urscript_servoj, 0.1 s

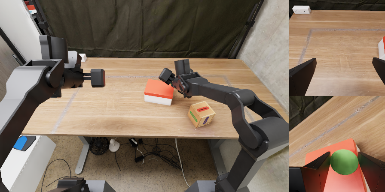R joints 16 103 71 -6 9 44, 494 -129 133, 79 7 -61, -29 -83 -48, 39. L joints 0 70 75 -44 -1 -1, 355 251 279, 78 1 -63, 1 -100 0, 86. Camera -57 16 618, 68 1 -73, 1 -100 -1
servoj([0.2873, 1.8032, 1.2452, -0.1043, 0.1581, 0.7666]) # right
rq_move(139) # right
servoj([-0.0028, 1.2178, 1.3010, -0.7614, -0.0117, -0.0097]) # left
rq_move(0) # left

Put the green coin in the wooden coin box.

servoj([0.2618, 1.7783, 1.2564, -0.1626, 0.1338, 0.8890]) # right
rq_move(156) # right
